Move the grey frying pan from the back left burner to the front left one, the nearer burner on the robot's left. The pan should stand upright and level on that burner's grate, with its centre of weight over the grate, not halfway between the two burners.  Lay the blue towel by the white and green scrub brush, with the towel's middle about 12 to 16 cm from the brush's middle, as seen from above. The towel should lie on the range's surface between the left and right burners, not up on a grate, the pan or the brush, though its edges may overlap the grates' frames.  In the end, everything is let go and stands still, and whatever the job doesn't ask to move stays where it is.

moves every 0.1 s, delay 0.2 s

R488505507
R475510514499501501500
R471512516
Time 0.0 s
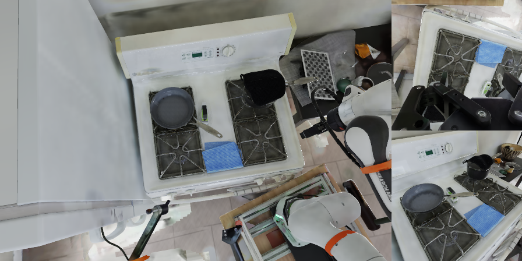C575 R598729309472596494413472461088e634678197

R464514519499502501491
R461515522499503501491
R459515523499504501493
R457516523499504501495
R457516524498504501495
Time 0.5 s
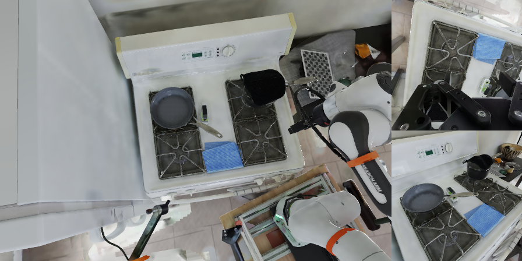C575 R588733315471595494412471462079e633674202

R457516524498503501500
R457516524498503501495
R457515526498503501495
R458513526499504501500
R457512527499504501495
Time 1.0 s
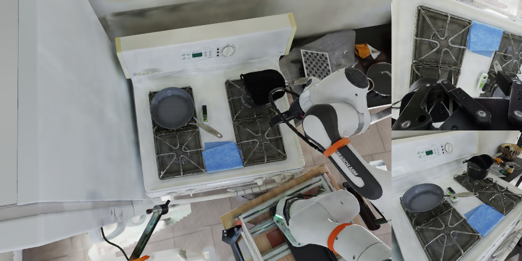C575 R573741322470595493412470465071e629669213

R456512528499503501495
R456511527498503502500
R456512528498503502495
R455513529498504501495
R456513529498504501500
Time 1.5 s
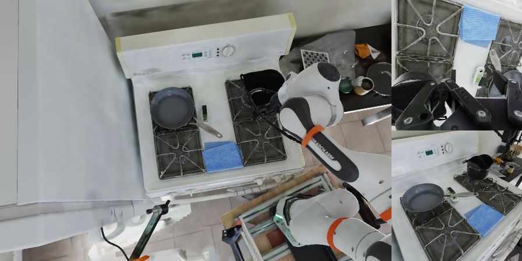C575 R558747330469595493411468467063e623665224

R455513528498503501495
R454513529498503501495
R455513529499503501500
R454513529499504501495
R454514529499504502495
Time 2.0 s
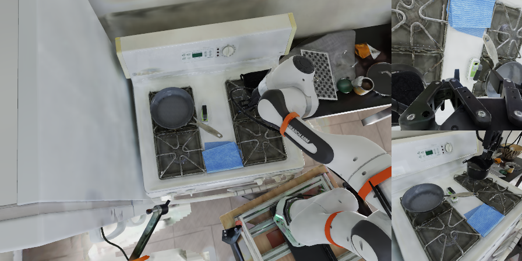C575 R544753338468594493410467470054e615663237

R454514528498503502500
R454515528498503502494
R454516528498504501494
R454516528498504501495
R454518527498504502493
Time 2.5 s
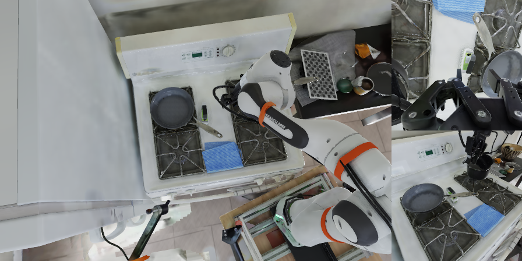C575 R529759346466594492410465473045e605663249

R454519527498504502493
R455520526499504502493
R455523525499504502500
R457524522499503502500
R461523519499503501500
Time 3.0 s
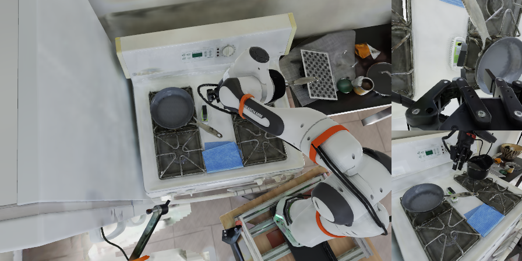C575 R514767354465593492409464477035e595667261

R468519517
R474516513
R479514510
R483511507
R485509506
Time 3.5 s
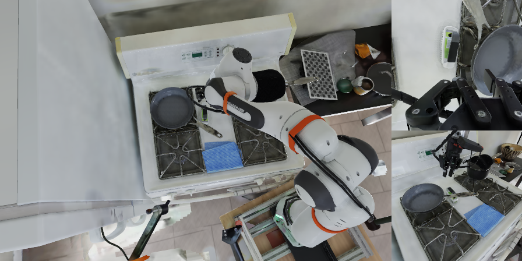C575 R504776358465593492409464479035e587672269

R487507505
R487506505
R488506504
R488506504500502502500
R488505504500502502500
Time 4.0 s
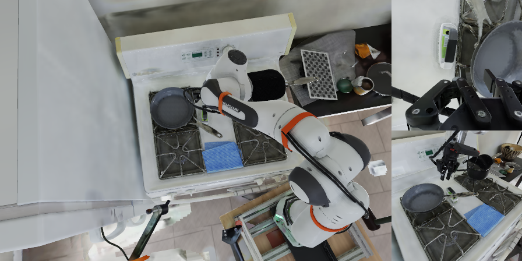C575 R501780359465593492409464479035e584674272

R490503504
R492500503
R493498503
R493497503
R493497503
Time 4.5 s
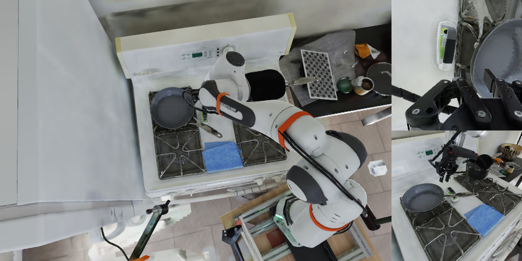C575 R500783359465593492409464480035e583675273

R493497503
R494498503
R496499502
R498500501
hold
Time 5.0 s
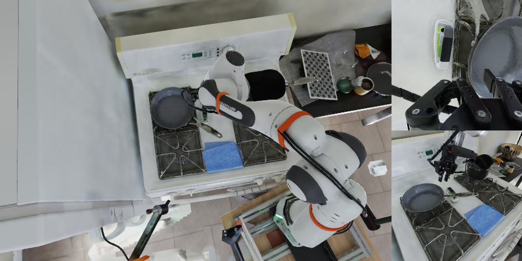C575 R498782360464593492409463480035e583675273

hold
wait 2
R495514498
R489528497
R489529497
R488535496
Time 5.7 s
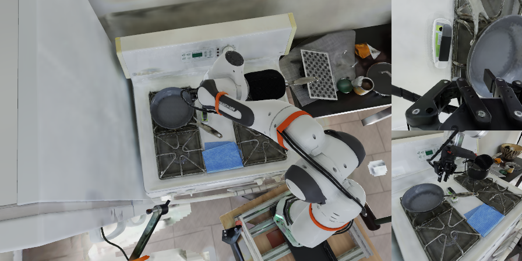C575 R497783360463593493409463481035e582676274

R488536497
R490531498
R491526499
R494515501500498501465
R497506502500498501465
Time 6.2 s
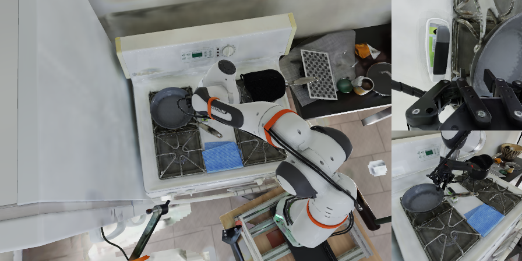C575 R493796358464593492409463482035e578680277

R499500502501498501468
R500498502501497501477
R501498501501497501486
R501499500501497501491
R502499500500498500491
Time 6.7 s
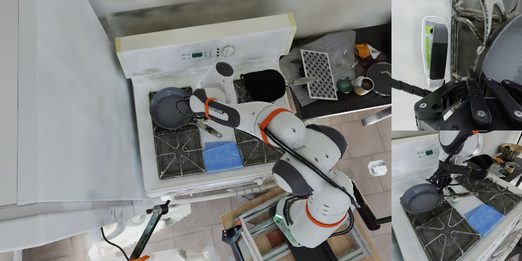C575 R491799358464593492409463483010e576682279

R502499500500498500491
R502499500
R502499499
R502499499
R502500499
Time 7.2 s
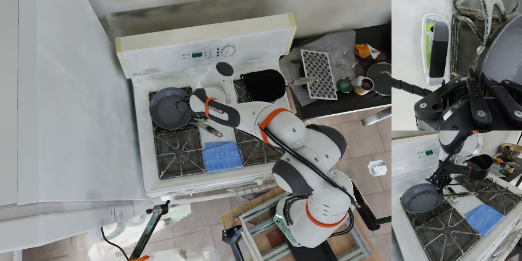C575 R491798359463593492409462481010e576682279

R502489499499500501491
R502479499499500503491
R502470499498500504491
R502462498498501505491
R501466497499501504492
R498471496499501504492
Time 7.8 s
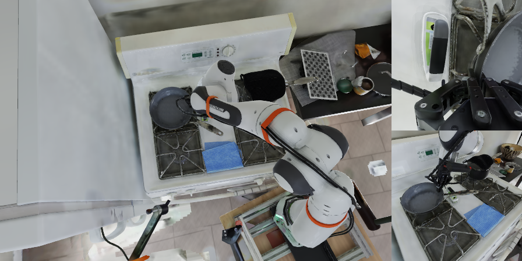C575 R491796359462592492410461480009e577681279

R497477494499501503492
R496481493499501503492
R497483494499501503492
R497484494499501503492
R498485495
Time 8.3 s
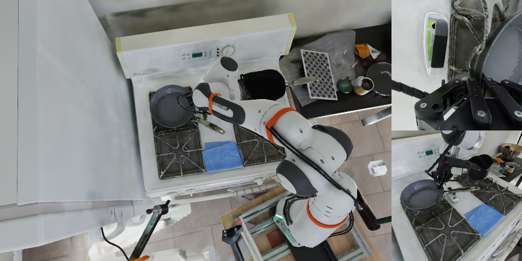C575 R492792360461592491411460480009e578680278

R500488495
R501494496
R502499497
R502503499
R501504500
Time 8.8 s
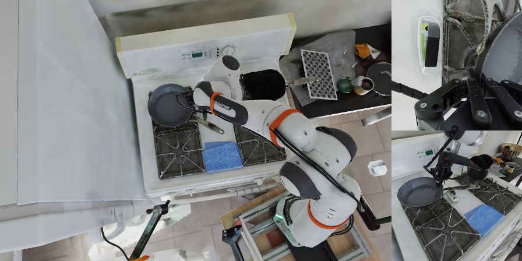C575 R491787359458590491412457481009e580678276

R500503502
R498501502
R498500503
R498500503
R498500503
R498500503
R498500503
R500501488501502500492
R503501474501503500492
R504501470501503500492
R508500459500504499492
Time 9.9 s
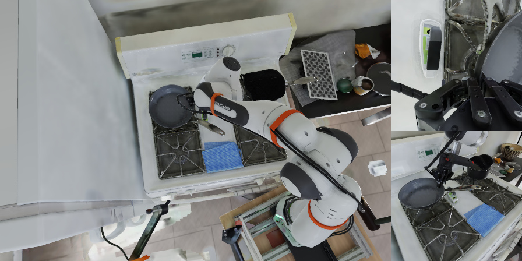C575 R492788357458590491412457481009e580677275

R511498452500505499492
R513497451500506499492
R515497447501506499492
R516497446501506499492
R516497448501506499492
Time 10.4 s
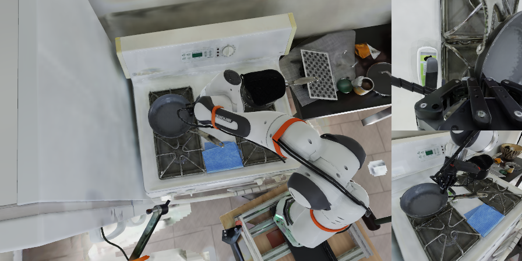C575 R492790345458590491411457484009e583673269

R516496448501506499492
R516496448501506500492
R515495451501506500492
R516495450501506500492
R516495450502506500492
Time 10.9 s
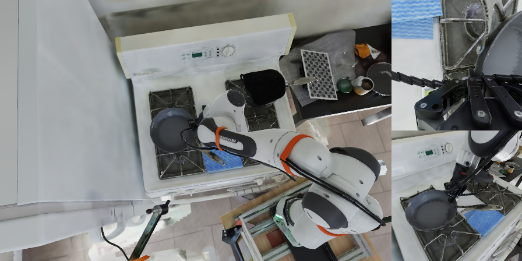C575 R495790327458590493410457489009e588668259

R515495452502506500492
R513500458502505500492
R512503465501505500492
R510505474501504500492
R508503484501504500492
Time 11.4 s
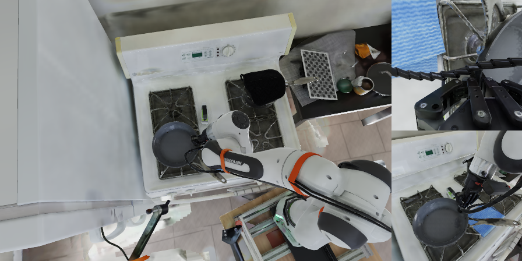C575 R498791310458591495410458493009e594665250

R505504491502503500492
R503504496502502501492
R501505497
R501506498
R500506499
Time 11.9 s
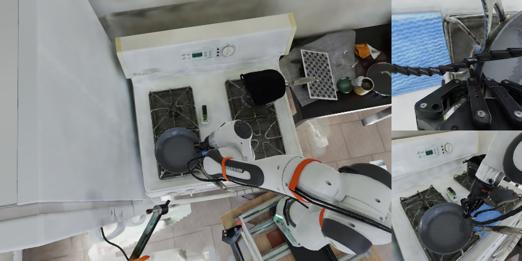C575 R500795305458591496409458496009e595665248

R499508500
R498509500
R498508501
R498506501502499500532
R498503502502499500532
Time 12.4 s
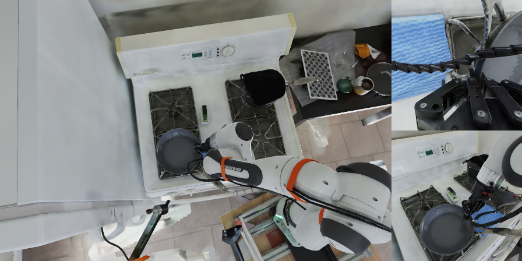C575 R501797304458590497410457497009e594665249

R497501502502499500531
R499503500502499499521
R501505498501499499513
R502506498501499499505
R503506499
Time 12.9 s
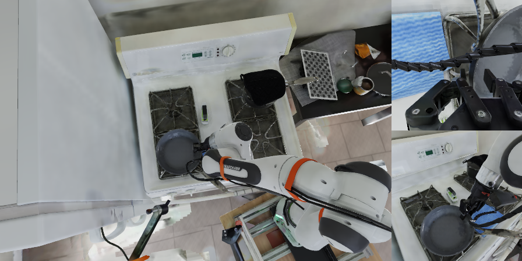C575 R500797305457590498410457497038e593665249

R504506500
R504506501
R503505501
R501503501
hold
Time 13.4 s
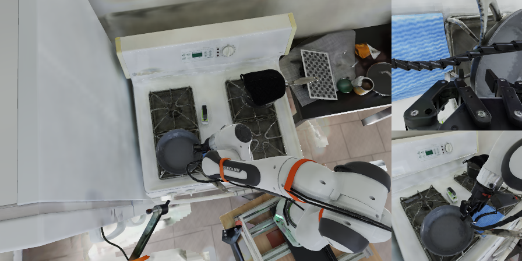C575 R500798304457590498410457496041e593665249

hold
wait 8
R507483501500499500500
R515467501500498499500
R522457501502490498500
R530451499503483496500
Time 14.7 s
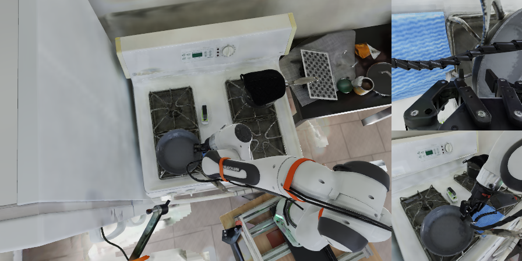C575 R501798305458591498410457495041e593665249

R533461498504478495500
R534474497505476493500
R530488497505474492500
R527498498505473492500
R524502500505473492500
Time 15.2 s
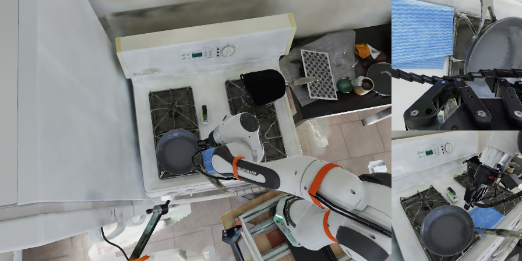C575 R506784307460592495412461472041e603663242

R521502503505473492500
R520502505506473492500
R519503506506473492500
R519505507506473491500
R519507508505472491500
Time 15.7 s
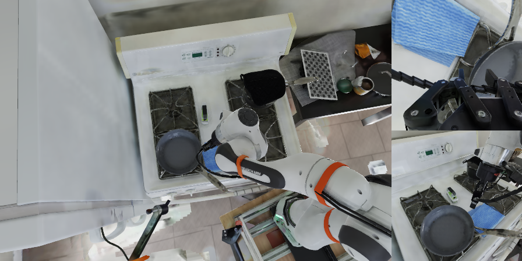C575 R511784307469595491424470442041e605663242

R518508509505472491500
R518509510505473491500
R518509511505473491500
R519508510506473491500
R519508511506473491500
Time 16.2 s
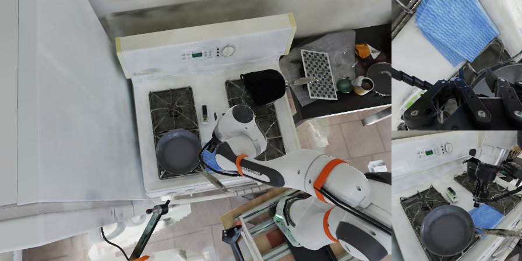C575 R515785309478597491447480418041e604663244

R519507511506473491500
R520507511506473491500
R519506511505473491500
R517505509504481492500
R516504508504483492500
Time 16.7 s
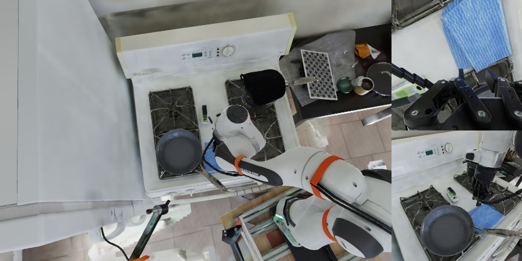C575 R519788312488599494477491403041e602663245

R516504508504483492500
R516504508504483492500
R516504508504482493500
R516504509504481493500
R514503507503486493500
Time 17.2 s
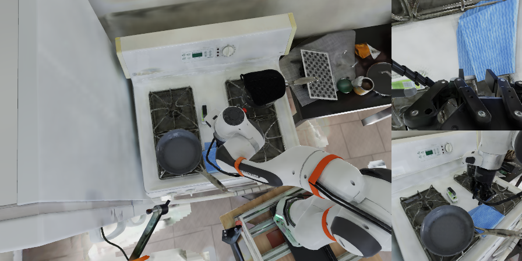C575 R522789314494600497499497400041e602663246

R513503506502491494500
R511502505501496495500
R510501504501498496500
R510501504501499496500
R510500504501499496500
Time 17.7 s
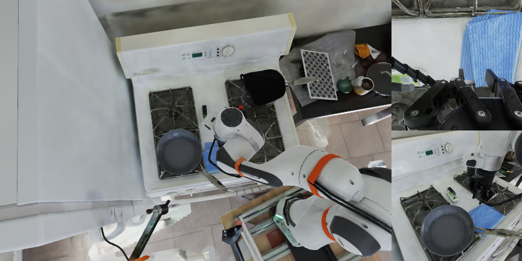C575 R523790315497600499512500401041e601663246

R508500503500499497500
R505500502
R502499501
hold
hold
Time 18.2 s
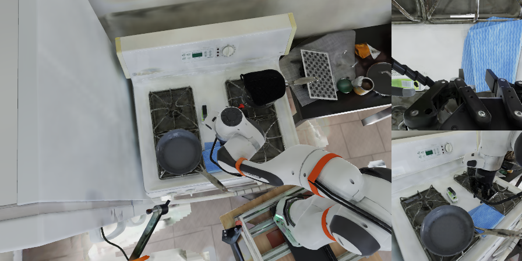C575 R526790316500600500513500401041e601663246

hold
hold
hold
hold
hold
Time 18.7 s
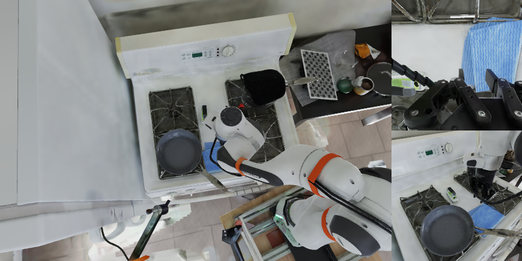C575 R526790316500600500514500401041e601663247

R500515501500501500500
R500529502500502500500
R500543504
R499553505501503501500
R499543504501503501500
R499538503502503501500
R499532503502503501500
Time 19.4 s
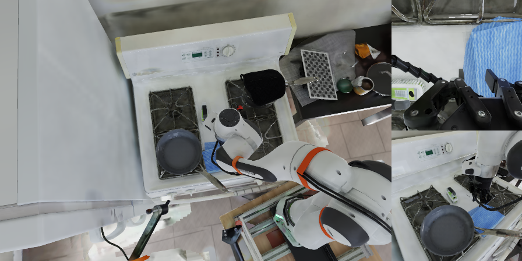C575 R526800316501600498513498401041e596665251

R498527503502503502500
R499524502502503502500
R499516502502503502460
R499510501502502502460
R499504501502502502463
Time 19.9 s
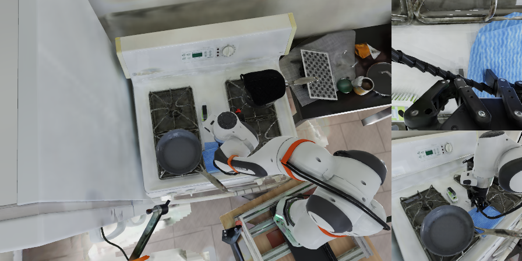C575 R526811317501600498512498401039e590667258

R499503501502502502472
R501504500502502501481
R501504499502502501490
R501504498502502501491
R501503498501501501491
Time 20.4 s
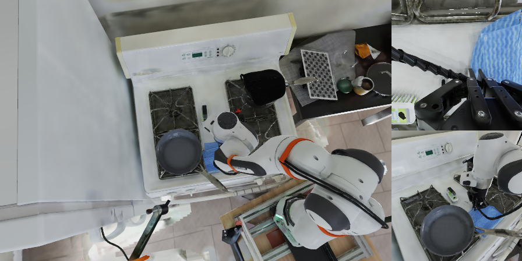C575 R526812318501600498511498401009e589668259

R501503498501500500491
R501502498
R501502498
R501501498
R501501498
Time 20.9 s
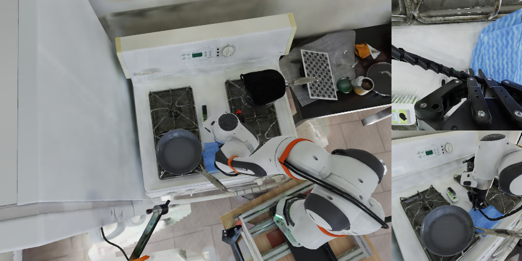C575 R526812318500600500510500400009e589668259

R501489501
R500476504
R500464507
R500453509
R501458508
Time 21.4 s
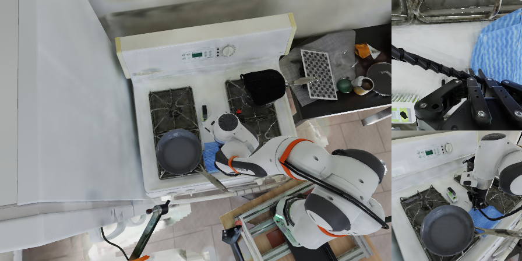C575 R526811318500600500510500400009e590668258

R502467506
R503478504
R503485502
R503488502
R502489503
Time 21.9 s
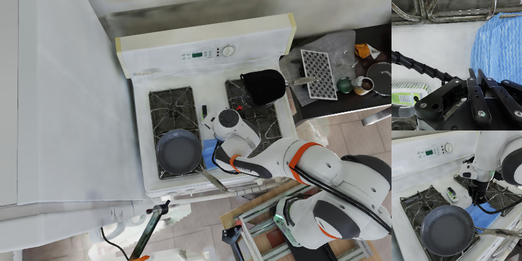C575 R525803319499600501509501400009e594666254

R501491502
R500494501
R500498500
hold
R500502499
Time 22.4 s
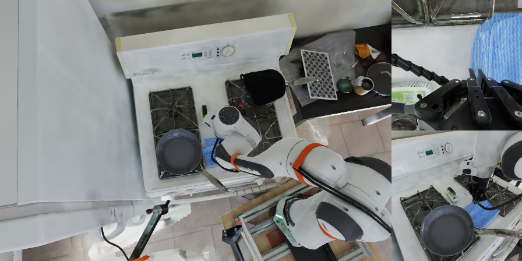C575 R526800320500600500510500400009e595665253

R500502500
R500502500
R500502500
R500502499
R500502499
R500502499
R499502499
R500502499
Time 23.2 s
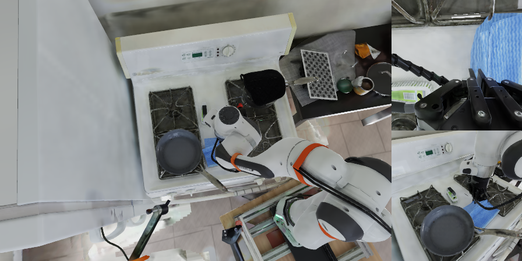C575 R526800320500600500510500401009e595665253

R499502499
R497502507505500501491
R494502514510499502491
R492504521515498502491
R492506524517498502491
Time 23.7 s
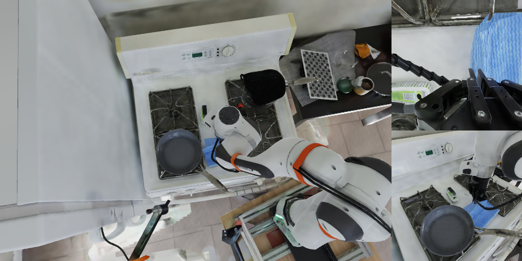C575 R526800321500600501511501401009e595665253

R492510523513499502491
R493512521508500502491
R493512520505500501491
R494509517503500501491
R492508516503500501491
